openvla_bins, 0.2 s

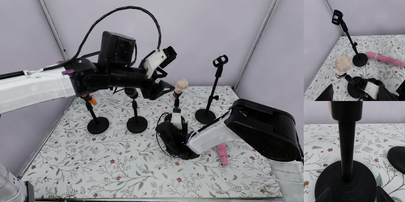R 126 108 692, 23 -41 88, 97 6 -22, 60. L 49 -65 448, 84 0 55, 33 80 -50, 61. Camera 579, -1 -77 -64

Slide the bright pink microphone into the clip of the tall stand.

142 135 121 102 125 129 166 122 112 130 119 123 138 165
